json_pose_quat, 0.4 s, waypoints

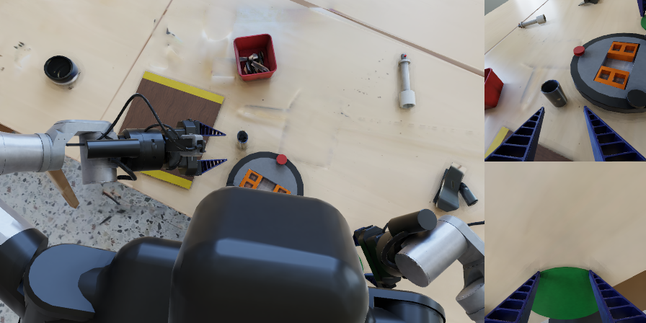R 112 -273 14, -6 11 -99, -87 -49 0, 70. L 318 76 66, 27 -84 -47, -96 -18 -23, 56. Camera 92 -1 983, 21 3 -98, 14 -99 0
{"right": {"position": [0.112, -0.273, 0.014], "rotation": [0.031, -0.863, 0.502, 0.054], "gripper": 0.070}, "left": {"position": [0.318, 0.076, 0.066], "rotation": [0.247, 0.619, -0.592, 0.453], "gripper": 0.056}}

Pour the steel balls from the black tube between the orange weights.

{"left": {"position": [0.335, 0.084, 0.047], "rotation": [0.334, 0.612, -0.539, 0.473]}}
